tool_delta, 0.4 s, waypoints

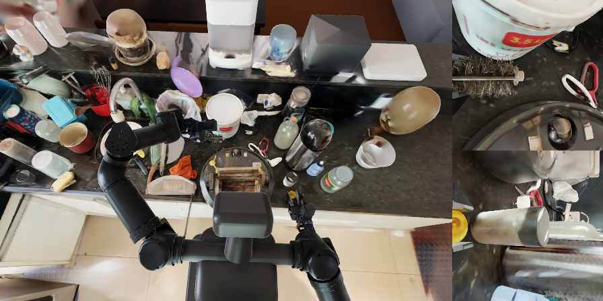R 328 1120 268, -13 34 93, 99 0 14, 35. L -83 1051 543, 47 87 14, -3 17 -98, 33. Camera 1147, 0 91 41, 100 -1 0

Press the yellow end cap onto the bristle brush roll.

R572479489501505476465 L548508458503499481467
